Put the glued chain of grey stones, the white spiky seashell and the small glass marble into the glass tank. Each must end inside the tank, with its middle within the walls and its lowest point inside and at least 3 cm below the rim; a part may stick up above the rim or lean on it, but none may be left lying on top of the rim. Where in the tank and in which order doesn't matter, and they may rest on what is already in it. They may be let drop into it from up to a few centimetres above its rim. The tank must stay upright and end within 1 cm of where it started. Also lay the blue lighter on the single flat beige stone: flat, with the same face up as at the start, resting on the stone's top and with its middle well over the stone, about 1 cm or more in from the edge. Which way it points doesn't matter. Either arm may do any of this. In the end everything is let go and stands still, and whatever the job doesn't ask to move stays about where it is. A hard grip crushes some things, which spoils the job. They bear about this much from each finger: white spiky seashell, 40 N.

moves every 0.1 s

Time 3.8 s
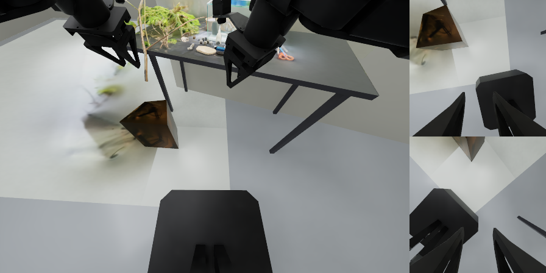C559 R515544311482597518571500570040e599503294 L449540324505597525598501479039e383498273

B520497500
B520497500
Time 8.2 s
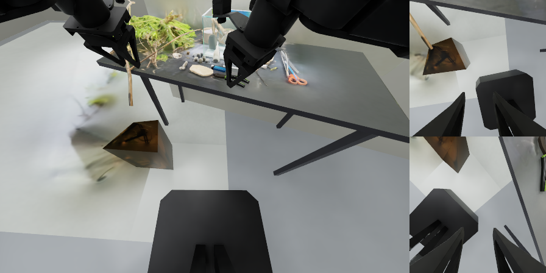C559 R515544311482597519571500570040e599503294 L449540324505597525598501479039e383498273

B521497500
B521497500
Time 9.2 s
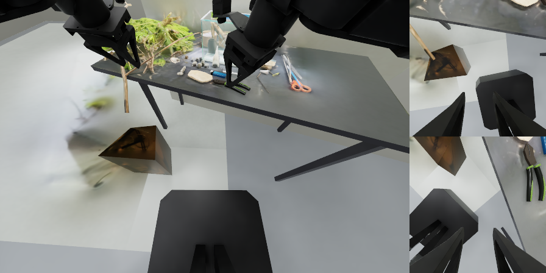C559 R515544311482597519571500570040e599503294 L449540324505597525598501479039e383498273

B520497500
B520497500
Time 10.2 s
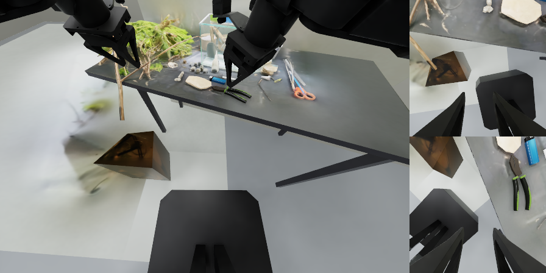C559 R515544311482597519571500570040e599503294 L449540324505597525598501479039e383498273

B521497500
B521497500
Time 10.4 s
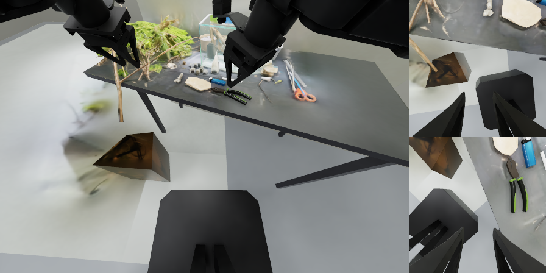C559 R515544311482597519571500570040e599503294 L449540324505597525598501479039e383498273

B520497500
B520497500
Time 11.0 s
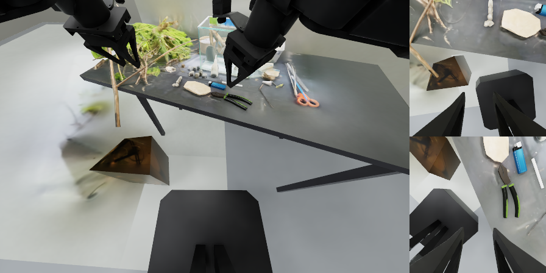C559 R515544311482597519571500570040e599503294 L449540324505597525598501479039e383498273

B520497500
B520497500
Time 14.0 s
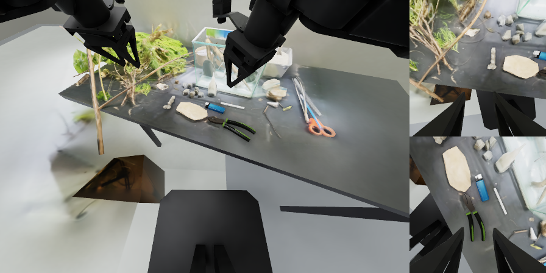C559 R515544311482597519571500570040e599503294 L449540324505597525598501479039e383498273

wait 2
R497509504500496500500 L504510502
R495518508499493499500 L508521505
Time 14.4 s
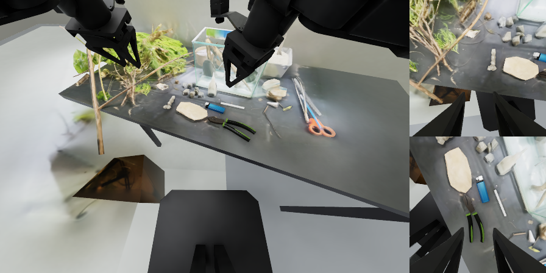C559 R514544312481596519568498574040e599503294 L449542325505596526598500480039e383499274

R494530511497492498500 L514533504497502501500
R492538512496491499500e494505504 L517536505497502501500e514504518
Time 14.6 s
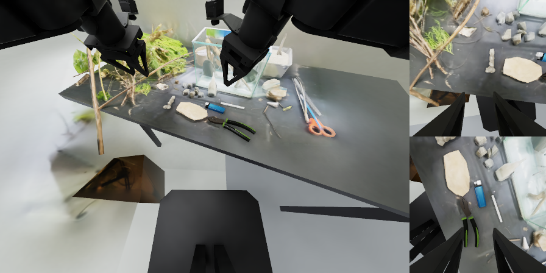C559 R512547315480596520562497578040e599503295 L452549326506597525598499479039e385501277

R494541507494494499500e493502504 L513529505e513498514
R499537509496494496505 L510527505498501502500
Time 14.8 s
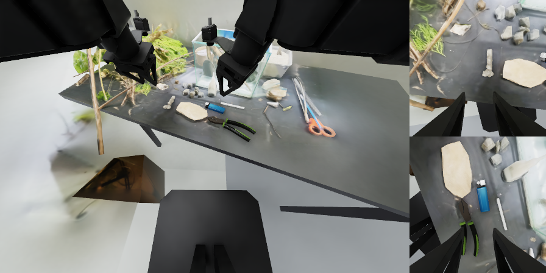C559 R512555317480597515558499582040e597504295 L455555326505597523598500478039e388501280

R494529511498492498505 L512524508
R494530510497494498500 L513528505
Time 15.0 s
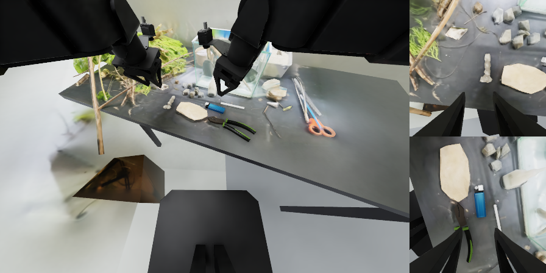C559 R510557320481597516552496585044e596504296 L457560328505597523598500478039e390503282

R497526503496497499500e492500504 L508519502
R498529500494498499500e493499504 L506513503499500501496e508498507
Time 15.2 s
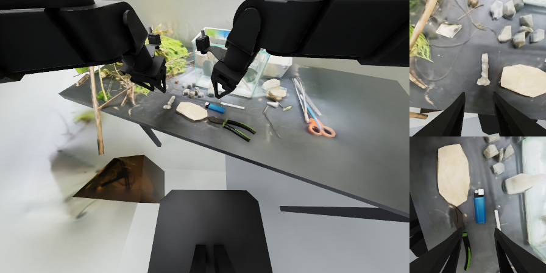C559 R510562320480597513550499586044e595504297 L459563328506597522598499478039e392505284

R501524501497496497500 L506512505e509497508
R497513506500497499500 L507511503499501501500
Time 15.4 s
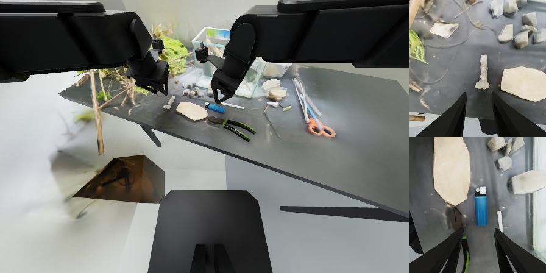C559 R509565321481598511548499588044e593504297 L460566328505598521597500478035e393505286

R498512504499497500500 L506508504
R498513502498497500500 L505509503
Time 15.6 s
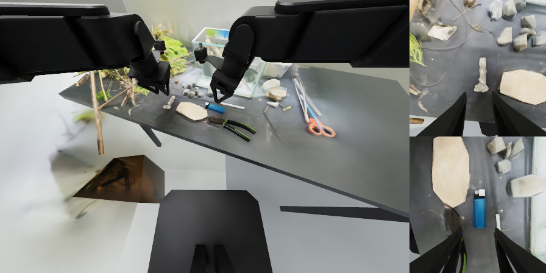C559 R509566322480597511546499589044e593504298 L460567329505598521598500478035e394505286

R499514502e494499503 L505508502
R499515500498498499500e493497503 L506507503
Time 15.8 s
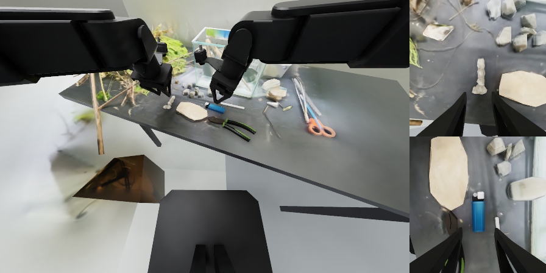C559 R509569322480597510545500589044e592504298 L461569329505598521597500477035e395506287

R500513500498497498500 L505508502499500501500
R498505504 L505508502
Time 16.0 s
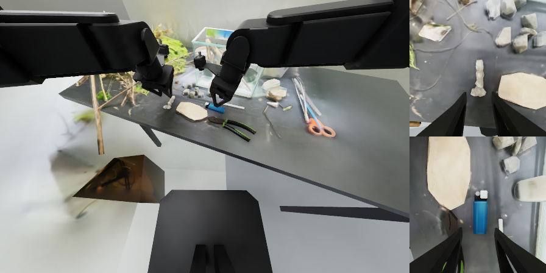C559 R508570322480598509543501590044e591504298 L462570330505598520597500478035e396507288

R499503503 L503505502
R499503501 L501504501
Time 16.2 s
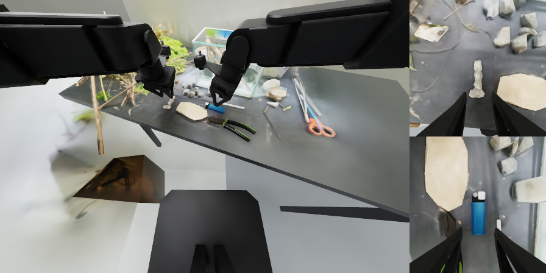C559 R508570323480598509543501590044e591504299 L463570330505598520597500477035e396507289

R499503500 L500502501
R500503500 L500502501
R500503499 L500502501
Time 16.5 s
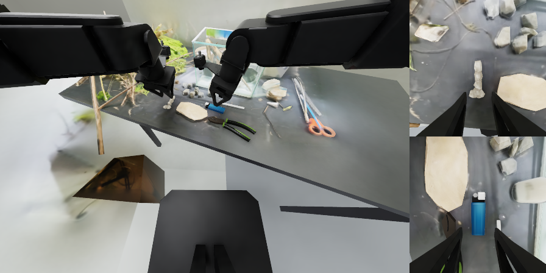C559 R508570323480598509543501590044e591504299 L463571330505598520597500478035e396507289

R500503499 L500502501
R500502499
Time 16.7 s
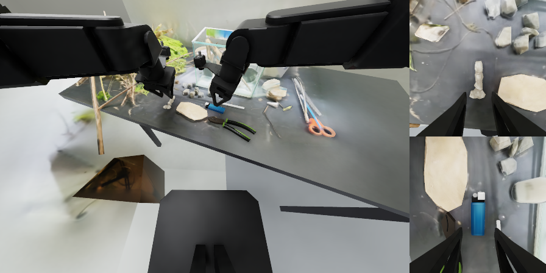C559 R508571323481598509543500590044e591504299 L463571330505598520597500478035e396507289

R500502499
R500502499
R500502499
R499502499
R500502499
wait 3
R499509501 L501507502
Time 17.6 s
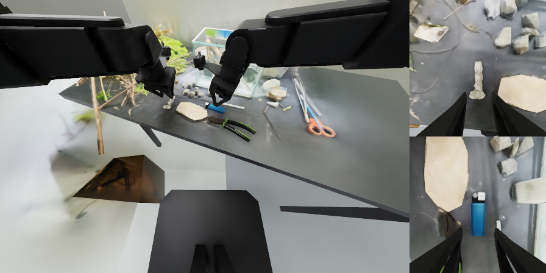C559 R508571323480598510543500590044e591504299 L463571330504598521597500478035e397508289

R497518501 L502515504
R496524499 L501520503
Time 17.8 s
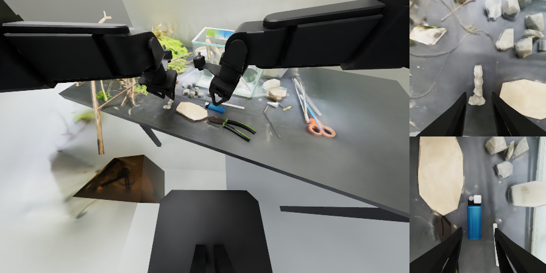C559 R508572325480597512543498590044e590504299 L463575331504598521597500478035e397510290

R496527495497499499500 L500518503
R498523495497500499500 L500512503
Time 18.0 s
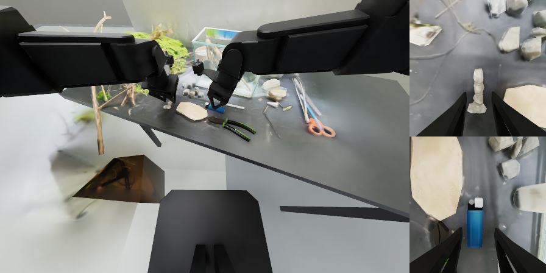C559 R507576325481598511542498591044e589506300 L463578332504598520598500478035e398512290

R498517496 L500508502
R498513496 L501504501
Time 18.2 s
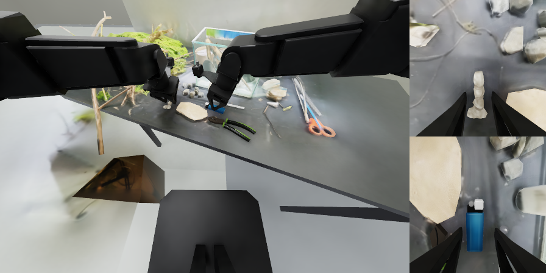C559 R507577325481598511542498591044e588507300 L463580332504598520598500478035e398513291

R499511495
R500509495498500500495 L500500501500501500495
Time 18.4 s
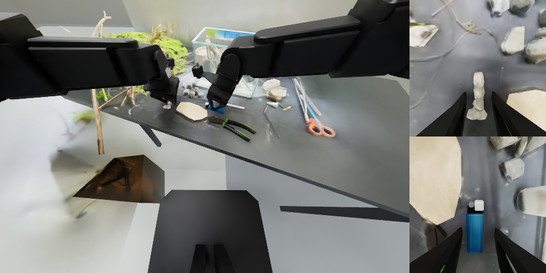C559 R507578325481598511542498591043e588507300 L464580332504598520597500478034e398513291

R500509495498500500495 L500499500500501500495
R500509495497500500491 L499500500500500500491
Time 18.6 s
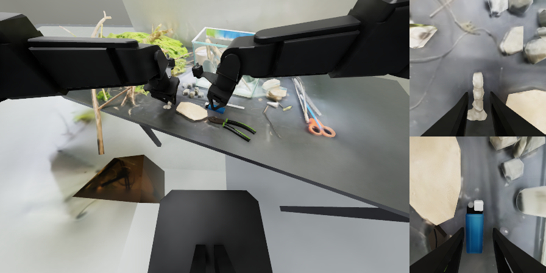C559 R507578325481598511542498591038e588508300 L464580332504598520597500477029e398513291

R500509494497500500491 L499499500500500499491
R500507496498500500491 L499499500500500500491
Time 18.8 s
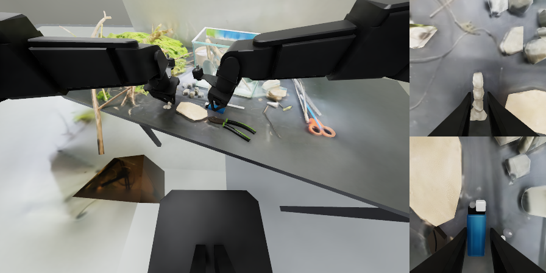C559 R507580324481598510543499591030e588509301 L464580332504598520597500477021e398513291

R500503498499500500491 L499500500500500500491
R500496498499500500491 L500494499500500500491
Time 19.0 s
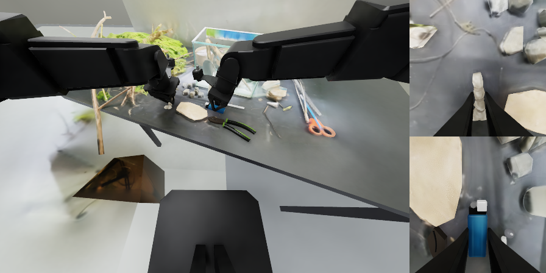C559 R507580324481598510543499591023e588509301 L464580332504598520597500477016e398513291

R501490498500500500491 L498488499500499500493
R503478498500500500491 L499477497501500499493
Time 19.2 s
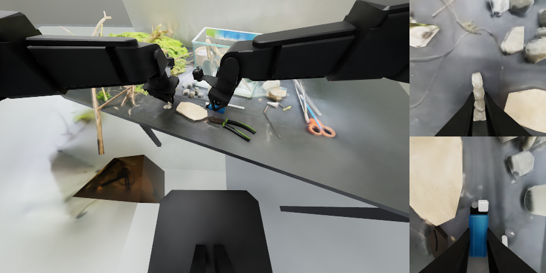C559 R507580323482598508543501590021e588509301 L463579332504598520598501478015e398512291

R505466498501500500495 L500467495502501499495
R502469501503499501495 L502475494501502499495
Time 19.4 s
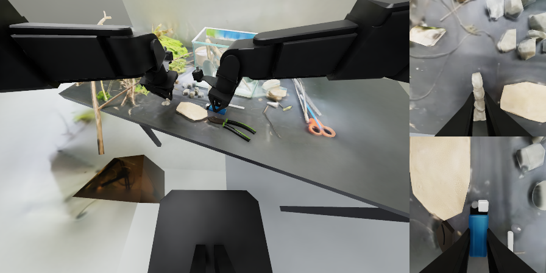C559 R507578321483598505543503590021e588508300 L463573332504598520597501478015e398509290

R500472506505499502495 L502486497501502499505
R502479508505500502505 L501495497
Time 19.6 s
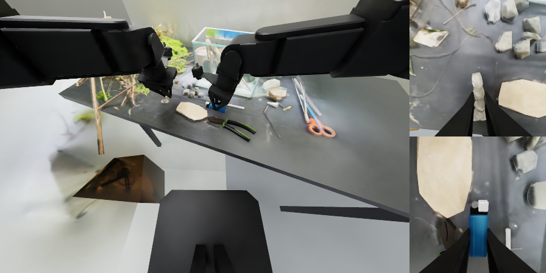C559 R507577321482598506542503591021e589507300 L463572332504598521597501477015e398508290

R502481506504500501500 L501497497
R502481506504500501500 L501497497
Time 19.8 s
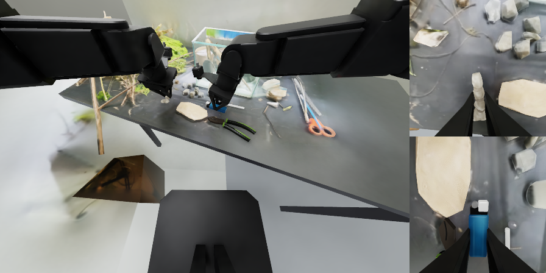C559 R507576322482598506543502590021e589507300 L463572331504598521597501477015e398508290

R500481506504499501500 L501497497
R500485505503500501500 L501497498
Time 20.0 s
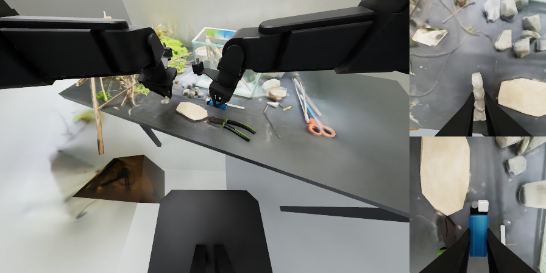C559 R507573323482598508542501591021e589505300 L463572331504598520597501477015e397508290

R500492502 L501497499
R501497500 L501497500
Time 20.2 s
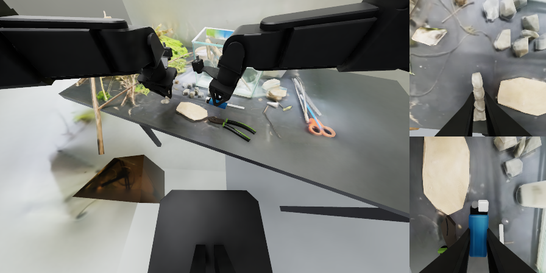C559 R507573323481598508542500591021e590505299 L463572331504598520597501477015e397508290

R501497501 L500498500
R500498501
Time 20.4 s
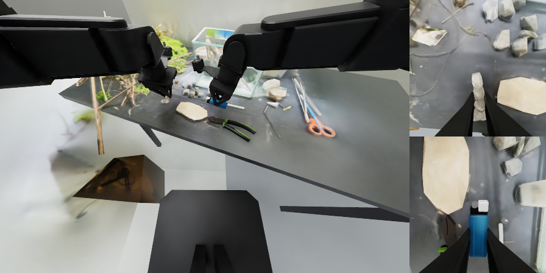C559 R508572323481598509542500591021e590505299 L463571331504598520597500477015e397508289

R500498501
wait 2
L501486507503504500500
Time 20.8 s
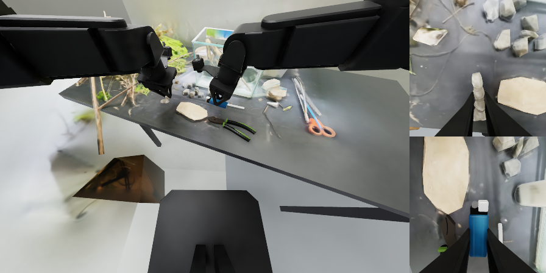C559 R508572323481598509542500591021e590504299 L464571331505598520597500475015e397507289

L503473515506508500500
L499475516506505500500
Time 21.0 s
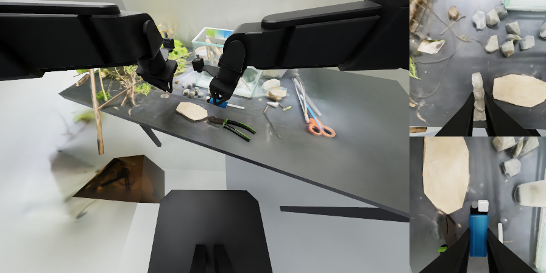C559 R508572323481598509542500591021e590504299 L465565332507597524595501468015e397504288

L498477518506504500500
L499475521507506500500
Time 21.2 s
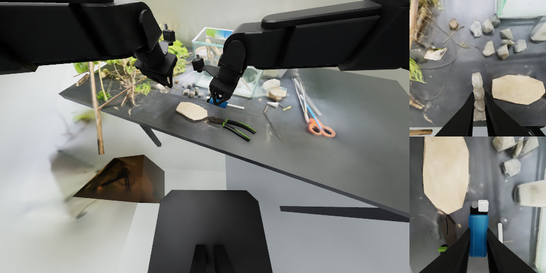C559 R507572323481598509542500591021e590504299 L466561334509596526592502462015e396502288

L500466526509507500500
L497477519506502500500
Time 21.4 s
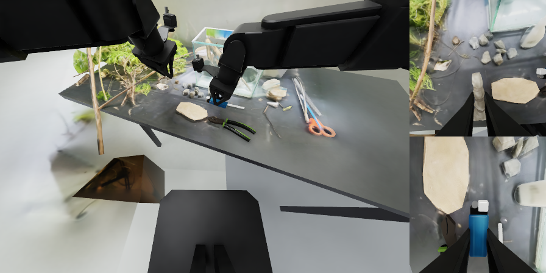C559 R507572323481598509542500591021e590504299 L467555338511594531590504456015e396499287

L498480519505502500500
Re498493500 L504476520506506501500
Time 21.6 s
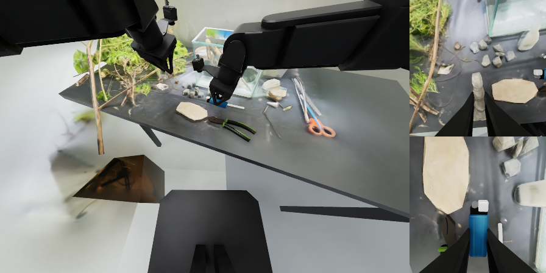C559 R507572323481598509542500591021e590504299 L468552340512594533588505452015e396497286

Re498493500 L505467526509506500500
R502501501 L512466527509508500500
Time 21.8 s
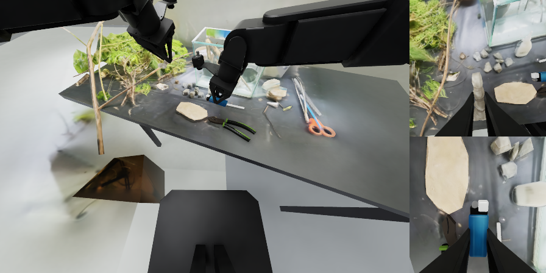C559 R507570323480598509543500590021e590502299 L469545344515592538585508448015e397495286

R500505498 L517472525508508500500
R500505498 L521473525508508500500
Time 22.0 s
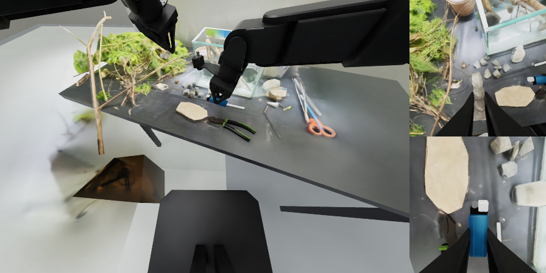C559 R508571323481598509543500590021e590502299 L473540347517590541581511442015e399493287

R492497498500500501500 L525476524508508500500e519487510
R483489497500501502500 L527480525508508500500
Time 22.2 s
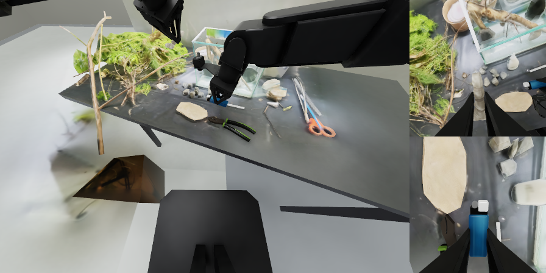C559 R508571323481598509544500590021e589502299 L478535351521587545576514437015e402491288

R478482497501501504500 L529484523507508501500
R468481496502499504500 L529492523507507501500
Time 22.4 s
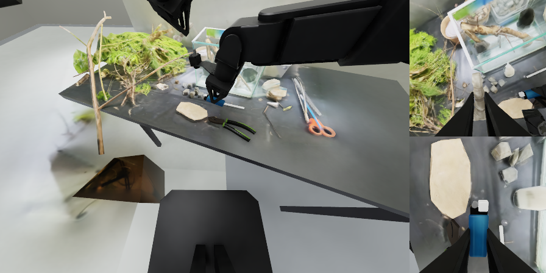C559 R504569323480597510546501589021e587502300 L484532354524585547571518432015e406489291

R466484495502499503500 L530493525508508500500
R465489494 L531495524507508500500
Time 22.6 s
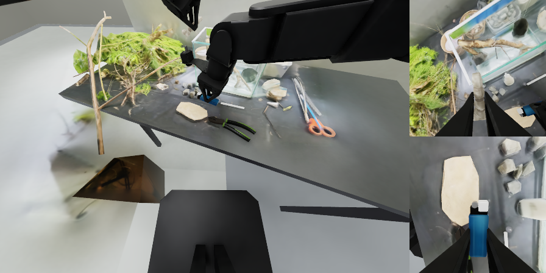C559 R498567321479597510545500589021e582501302 L491530358528582551566522428015e410489293

R469497495 L530500525507508501500
R474504498500499500500 L531505526507508501500
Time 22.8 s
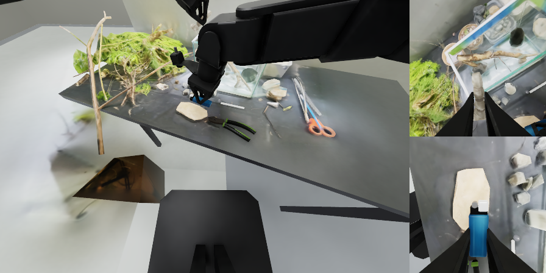C559 R492567320478597510543500590021e577501303 L497529361532578553560527425015e415489295

R479508500 L529510524505507500500e526514517
R483517499499500498500 L525511522504506501500e523516515
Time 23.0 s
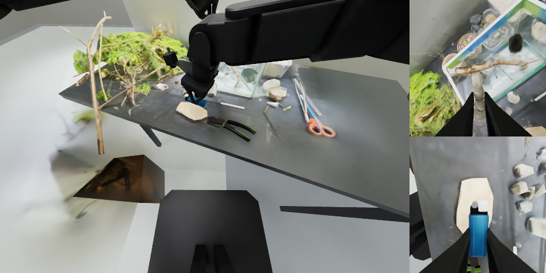C559 R488568320479597511543499590021e573501304 L503530365535576554555531422015e419491298

R488524498498499497500 L524511520504505499500
R492525498497500498500 L514506515503502499500
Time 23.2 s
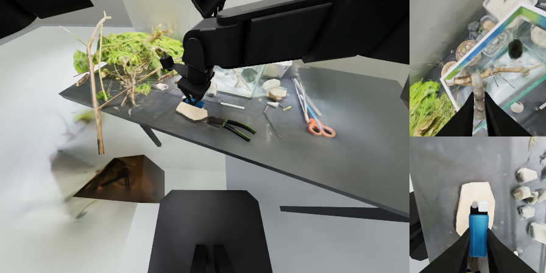C559 R486570320481597512542497591021e570502305 L507531368538574555552533421015e422493300

R495525497497501499500 L505505508
R499522496496501500500 L499503506499498500520
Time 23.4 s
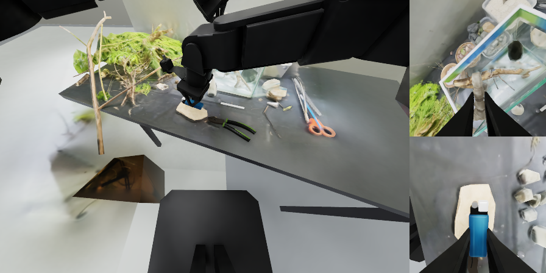C559 R486572321481597512542497591021e569502305 L508531368538574555551533421017e423493300

R499518495496501500500 L499503505499498500520
R498513496497501500515 L489497497501495498514
